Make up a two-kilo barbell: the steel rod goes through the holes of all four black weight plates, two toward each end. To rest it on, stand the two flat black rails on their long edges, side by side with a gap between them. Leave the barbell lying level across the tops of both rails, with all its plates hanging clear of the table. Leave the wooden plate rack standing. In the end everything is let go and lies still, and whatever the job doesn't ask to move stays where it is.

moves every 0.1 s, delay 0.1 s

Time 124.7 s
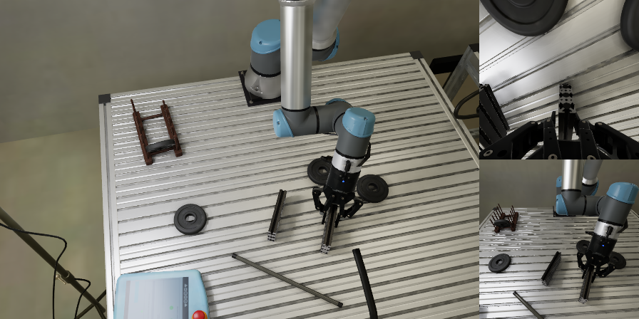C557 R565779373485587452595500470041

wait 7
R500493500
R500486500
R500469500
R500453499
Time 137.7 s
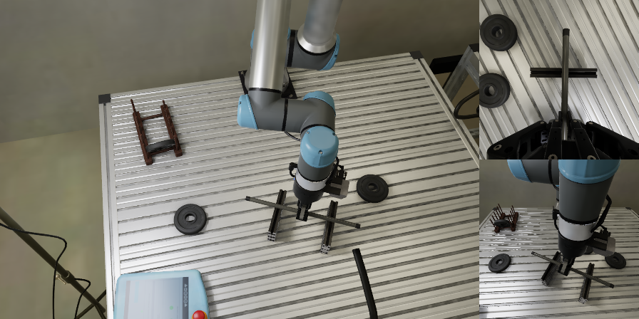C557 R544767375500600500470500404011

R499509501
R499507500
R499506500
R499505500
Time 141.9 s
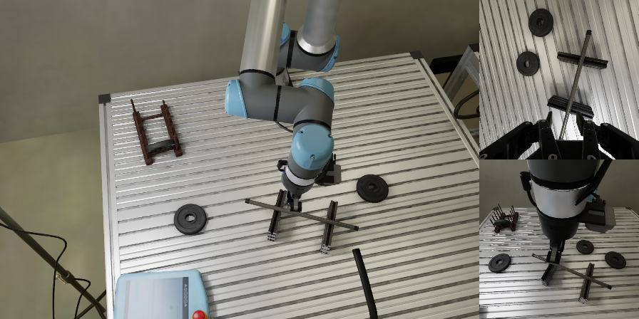C557 R533748380497598520493520402046

R377516531508487505500
R399513528507489504500
R389514538509488503500
R382514550511487502500
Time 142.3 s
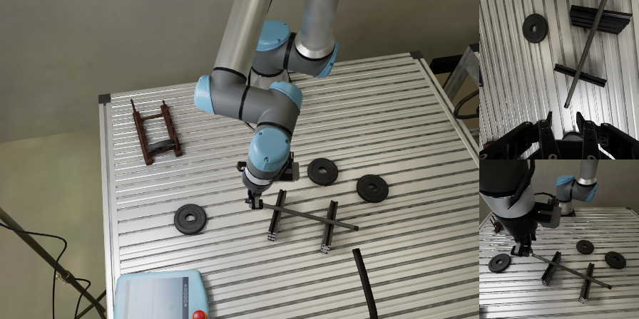C557 R508752385491596525501525403046

R406511543510490502500
R398511556512489501500
R396511566514488500500
R392511578516487498500
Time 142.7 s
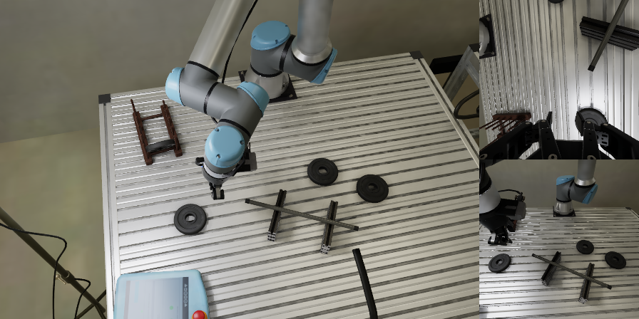C557 R482754397486594532510533406046

R416508564513490498500
R422507568513490497500
R432506565512491496500
R441505562511492496500
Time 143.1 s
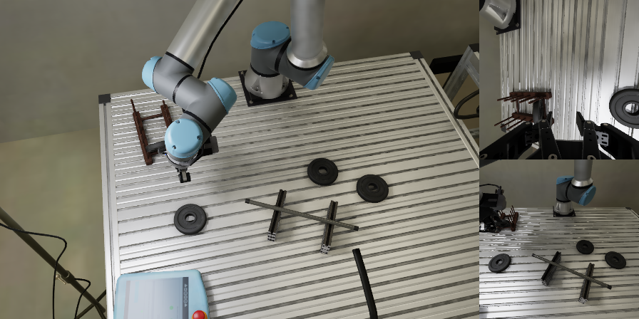C557 R460756413484590541519544412046

R454504551509494496500
R470503535506496497500
R483502521504498498500
R492501511
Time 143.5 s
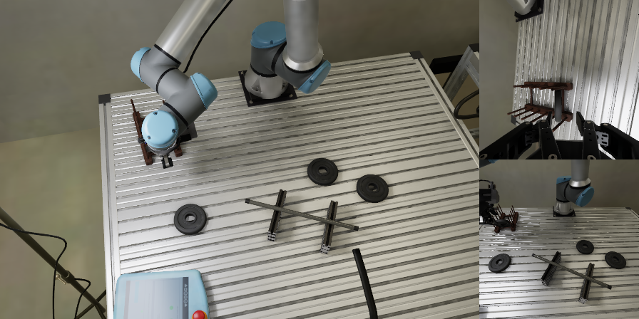C557 R448757426485587547525550417046

R497501506
R499501503
R500501502
hold
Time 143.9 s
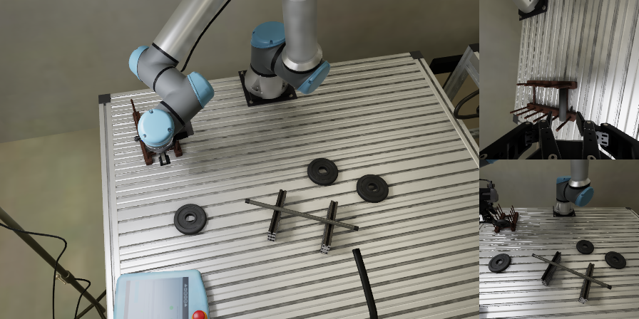C557 R447758428485586548525550417046

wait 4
R499505503
R498510505
R498511506
R497514508
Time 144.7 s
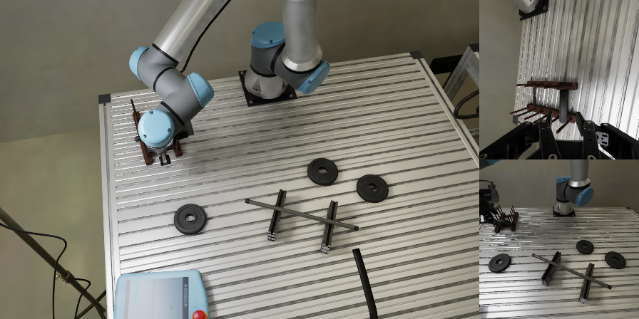C557 R447759429485586549526551418046

R497516509
R497515508
R496517509
R496518510
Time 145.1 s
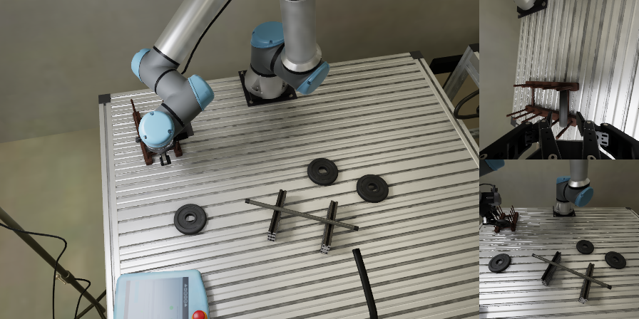C557 R446762431485586549526551418046

R496516509
R496515509
R496515508
R497513507
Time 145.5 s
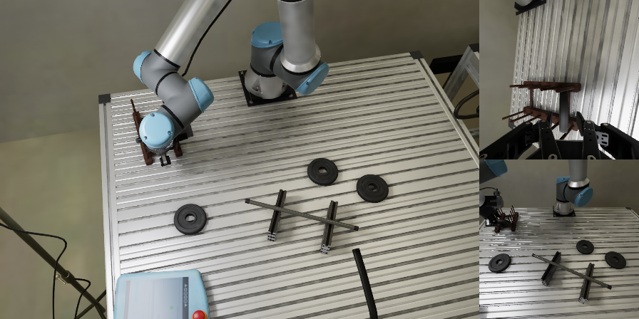C557 R445766433485586549526551418046

R497511506
R498509505
R498507504
R498505502501500501460
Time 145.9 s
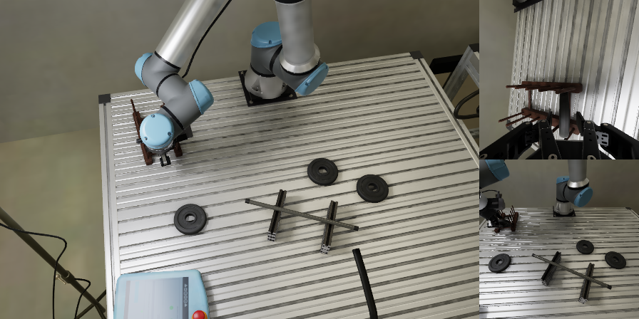C557 R445769435485586548526551418046

R499503501501500501460
R499501501501500501460
hold
R500500499500500500471
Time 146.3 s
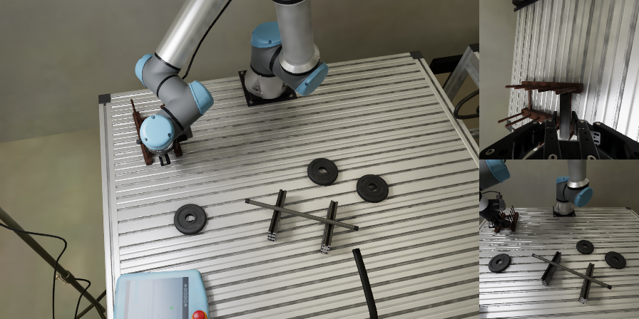C557 R445770435485586549526551418023

R500500499500500500483
R500500499499500500483
R500500499499500500483
hold
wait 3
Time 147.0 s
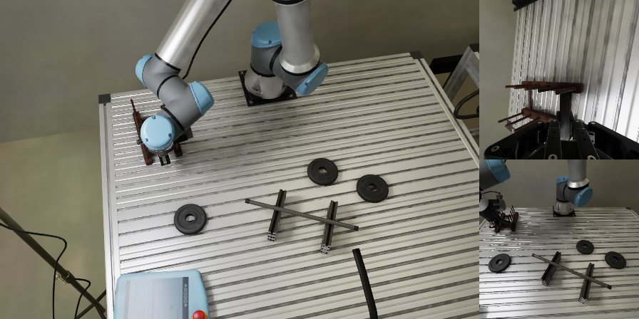C557 R445770435485586549525552418017

R500496500
R500492501
R499484504494500498490
R498477506489500496490
R497467507481500494490
